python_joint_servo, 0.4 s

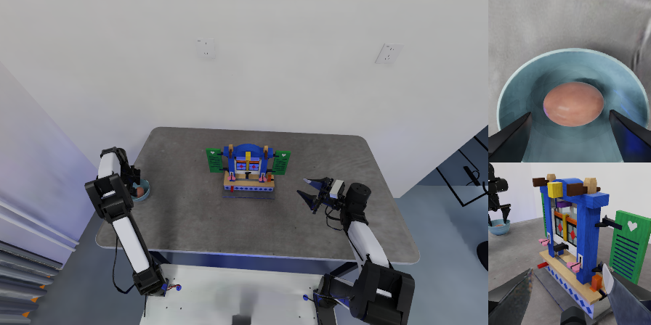R joints -14 70 37 17 -70 -15, 326 -214 243, 54 83 -13, 84 -55 -4, 59. L joints 30 130 111 -71 1 -73, 383 523 57, -1 -1 -100, 97 23 -1, 67. Camera -105 -5 890, 64 3 -77, 5 -100 1
right.servo_j([-0.236, 1.220, 0.653, 0.296, -1.224, -0.255])
right.gripper.move(0.059)
left.servo_j([0.525, 2.267, 1.943, -1.232, 0.025, -1.275])
left.gripper.move(0.067)

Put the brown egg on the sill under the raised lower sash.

right.gripper.move(0.060)
left.servo_j([0.524, 2.274, 1.897, -1.168, 0.024, -1.277])
left.gripper.move(0.068)
